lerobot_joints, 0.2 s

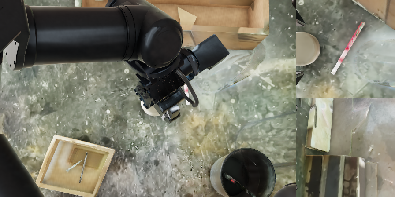R joints 0 -9 0 -117 -9 42 5, 565 -226 113, 95 16 -28, 16 -99 -2, 107. L joints -91 35 -111 -109 129 62 43, 317 114 33, 1 0 -100, -83 -56 0, 74. Camera 154 192 842, 20 -7 -98, -1 -100 7
{"right_j1.pos": -0.4, "right_j2.pos": -8.6, "right_j3.pos": -0.4, "right_j4.pos": -117.3, "right_j5.pos": -9.3, "right_j6.pos": 42.2, "right_j7.pos": 5.1, "right_grip.pos": 100, "left_j1.pos": -91.0, "left_j2.pos": 35.1, "left_j3.pos": -111.3, "left_j4.pos": -109.2, "left_j5.pos": 129.2, "left_j6.pos": 62.1, "left_j7.pos": 43.2, "left_grip.pos": 69}

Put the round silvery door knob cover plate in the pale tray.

{"right_j1.pos": -0.4, "right_j2.pos": -8.6, "right_j3.pos": -0.4, "right_j4.pos": -117.3, "right_j5.pos": -9.3, "right_j6.pos": 42.2, "right_j7.pos": 5.1, "right_grip.pos": 100, "left_j1.pos": -90.1, "left_j2.pos": 34.8, "left_j3.pos": -111.4, "left_j4.pos": -108.6, "left_j5.pos": 128.0, "left_j6.pos": 61.8, "left_j7.pos": 42.6, "left_grip.pos": 71}
